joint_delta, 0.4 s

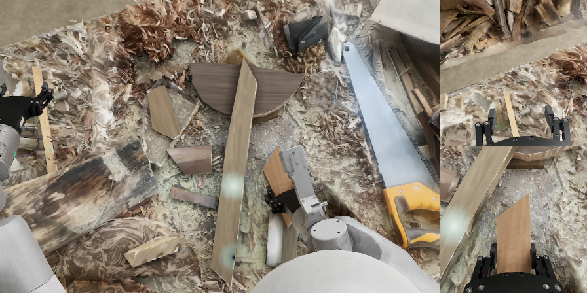R joints -23 23 -35 -124 44 42 -52, 289 -101 56, 59 7 -80, 10 -100 -1, 45. L joints -15 22 -9 -96 5 53 -39, 570 334 224, 80 -19 -57, -26 -97 -4, 71. Camera 127 79 1162, 25 -7 -97, -27 -96 0

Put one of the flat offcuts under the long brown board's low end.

R493653463449475506631487
